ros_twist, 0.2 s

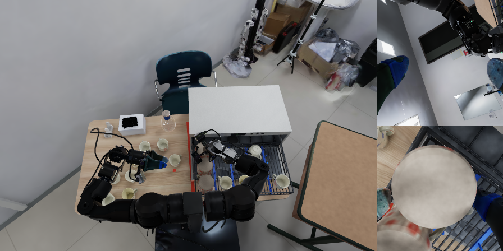R 330 -71 161, 31 19 -93, 53 -85 0, 91. L 186 104 418, -21 -97 -12, 52 0 -85, 91. Camera -129 16 1263, 50 -2 -87, -7 -100 -2

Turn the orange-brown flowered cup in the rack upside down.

right_twist: {linear: {x: -0.040, y: -0.017, z: 0.111}, angular: {x: 0.02, y: -0.01, z: 0.00}}
right_gripper: {position: 0.091}
left_twist: {linear: {x: 0.000, y: 0.000, z: 0.000}, angular: {x: 0.00, y: 0.00, z: 0.00}}
left_gripper: {position: 0.091}
